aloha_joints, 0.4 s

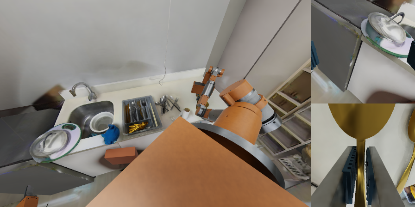R joints 118 -61 -25 -82 -16 119 -13, 253 -783 88, 0 1 -100, -89 -46 -1, 9. L joints -66 -94 100 -130 15 38 -24, 467 383 147, 93 -1 -36, 9 -96 27, 88. Torso joints 319. Base. Head -45 48. Camera 41 -42 765, 48 -47 -74, -71 -71 -1
[-1.149, -1.645, 1.747, -2.267, 0.264, 0.663, -0.414, 1.00, 2.066, -1.058, -0.440, -1.431, -0.276, 2.081, -0.224, 0.10, 0.319, 0.000, 0.000, 0.000, -0.785, 0.837]

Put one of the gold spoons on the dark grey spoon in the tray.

[-1.149, -1.645, 1.747, -2.267, 0.264, 0.663, -0.414, 1.00, 2.135, -1.003, -0.550, -1.513, -0.284, 2.259, -0.243, 0.00, 0.319, 0.000, 0.000, -0.001, -0.783, 0.835]
